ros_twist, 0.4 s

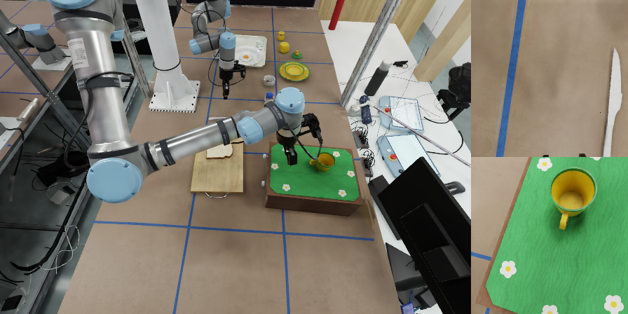R 572 -584 259, 16 12 -98, 24 -97 -8, 87. L 297 -79 89, -6 -12 -99, 15 -98 11, 34. Camera 400 -1124 1003, -2 57 -82, 100 5 0

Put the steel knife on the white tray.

right_twist: {linear: {x: 0.000, y: 0.000, z: 0.000}, angular: {x: 0.00, y: 0.00, z: 0.00}}
right_gripper: {position: 0.087}
left_twist: {linear: {x: -0.001, y: -0.092, z: -0.003}, angular: {x: 0.12, y: 0.06, z: -0.09}}
left_gripper: {position: 0.034}
